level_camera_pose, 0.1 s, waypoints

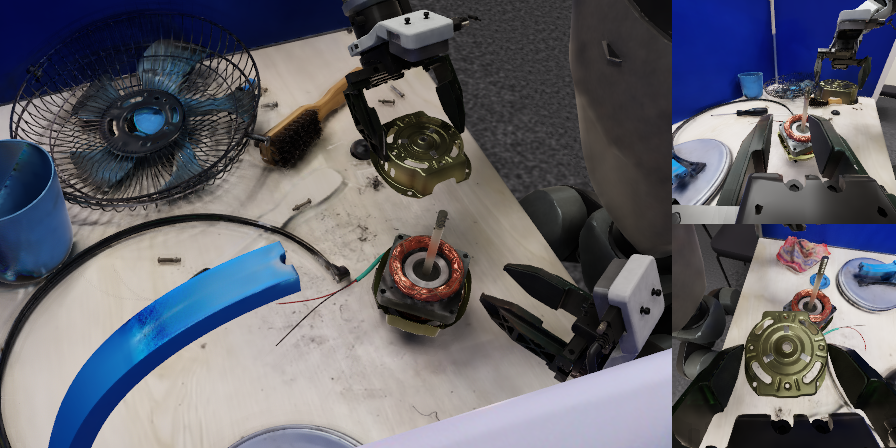R 81 516 563, 35 66 -67, -88 -1 -47, 80. L 137 510 377, -77 -3 64, 63 4 77, 34. Camera 668, 0 75 66, 100 0 0
R520629391535566433412499453080 L534627344423497564563504577034

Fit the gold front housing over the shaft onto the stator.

R522618379526566430407499464040 L534628344423497564564504577034
